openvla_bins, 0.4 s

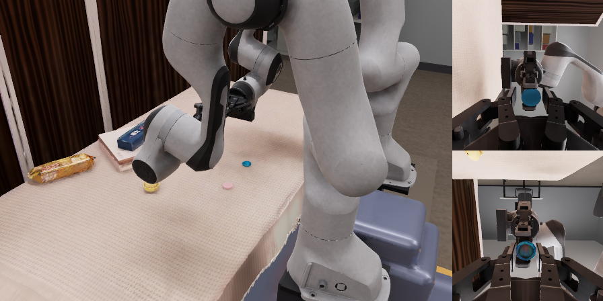R -18 -111 1204, -46 44 -77, 89 24 -39, 26. L -36 -99 1184, 45 -45 77, 0 -86 -51, 39. Camera 715, 1 -86 -50

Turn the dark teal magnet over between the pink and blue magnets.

128 128 129 128 128 128 0 128 127 128 128 127 127 0
